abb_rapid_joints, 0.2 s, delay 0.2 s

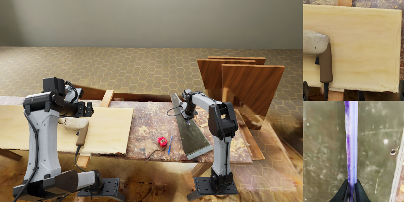R joints 11 123 93 -59 0 -7, 401 -230 38, 1 0 -100, 32 -95 1, 7. L joints 14 76 99 -84 5 11, 270 360 329, 50 3 -87, 3 -100 -2, 98. Camera -113 11 838, 66 1 -75, -1 -100 -2
T_ROB_R: MoveAbsJ [11.3,123.2,92.7,-58.9,0.2,-7.2], vmax, fine, tool0;
T_ROB_R: g_MoveTo 6.9;
T_ROB_L: MoveAbsJ [13.7,75.8,99.1,-83.9,5.0,10.7], vmax, fine, tool0;
T_ROB_L: g_MoveTo 98.2;

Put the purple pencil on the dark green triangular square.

T_ROB_R: MoveAbsJ [10.1,125.5,94.4,-58.9,-0.3,-6.0], vmax, fine, tool0;
T_ROB_R: g_MoveTo 1.4;
